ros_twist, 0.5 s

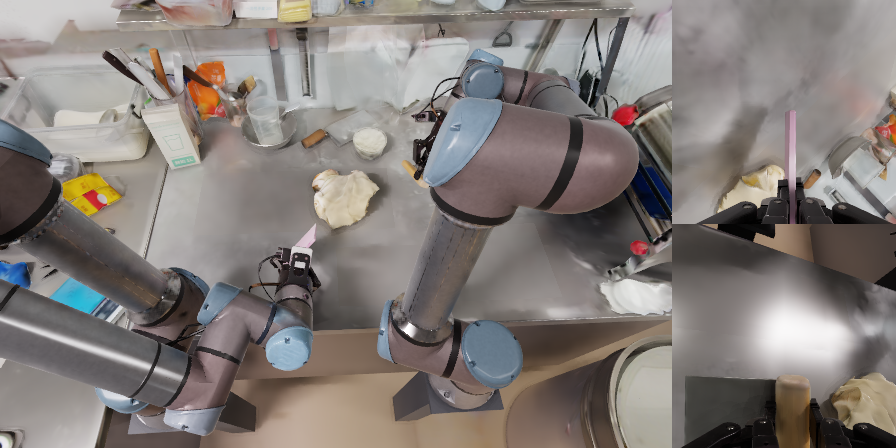R 475 -302 144, -39 39 -83, 5 92 40, 28. L 267 35 124, 84 -1 -54, 38 72 58, 6. Camera -143 -31 923, 53 -3 -85, -6 -100 0

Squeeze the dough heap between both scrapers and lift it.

right_twist: {linear: {x: 0.034, y: 0.034, z: 0.001}, angular: {x: 0.38, y: 0.13, z: 0.22}}
right_gripper: {position: 0.000}
left_twist: {linear: {x: 0.040, y: -0.004, z: -0.003}, angular: {x: -0.40, y: 0.36, z: 0.32}}
left_gripper: {position: 0.000}
